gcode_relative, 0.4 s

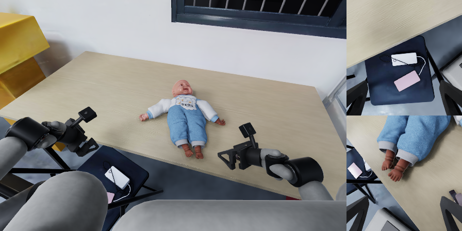R 418 -149 137, 57 55 -61, 51 -82 -26, 89. L 448 378 165, 43 -23 -87, -64 -76 -12, 89. Base. Camera 64 60 691, 70 0 -71, 0 -100 0

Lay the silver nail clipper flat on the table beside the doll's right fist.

T1 G91 G1 X0.0 Y0.0 Z0.0 A0.0 B-0.1 C0.0 S89.8
M100 (base) 19.6 -0.3 0.0
